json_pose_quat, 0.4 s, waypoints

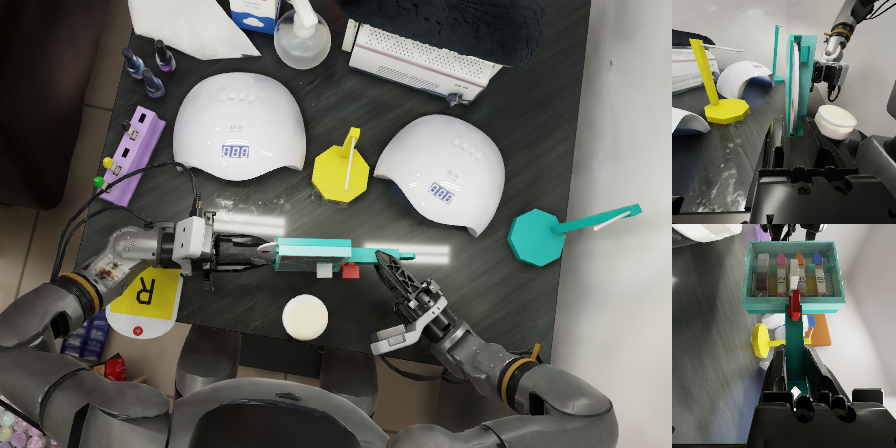R 224 -105 91, 64 77 -7, 14 -2 99, 18. L 205 55 78, 16 -99 -5, -98 -16 14, 20. Camera 146 30 859, 15 -9 -99, 17 -98 11
{"right": {"position": [0.224, -0.105, 0.091], "rotation": [0.193, 0.288, 0.673, 0.654], "gripper": 0.018}, "left": {"position": [0.205, 0.055, 0.078], "rotation": [0.482, 0.581, -0.431, 0.493], "gripper": 0.020}}

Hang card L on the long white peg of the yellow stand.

{"right": {"rotation": [0.194, 0.290, 0.672, 0.653], "gripper": 0.000}, "left": {"position": [0.204, 0.054, 0.078], "rotation": [0.484, 0.578, -0.432, 0.496], "gripper": 0.000}}
